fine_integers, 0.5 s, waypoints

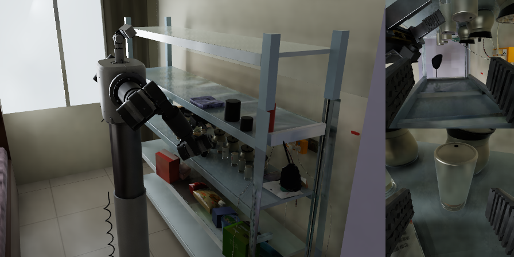R 579 136 66, 84 30 -45, 34 -94 0, 58. L 595 232 151, 16 -94 -31, 99 16 3, 58. Camera -287 -1655 904, 35 87 -34, 93 -37 0
57878,13641,6632,-24959,-4445,-15313,5785,59464,23190,15090,13104,15099,-9199,5798

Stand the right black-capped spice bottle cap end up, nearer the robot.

52354,14109,7978,-21708,-9183,-13760,5806,59474,23225,14961,13020,15187,-9137,5828
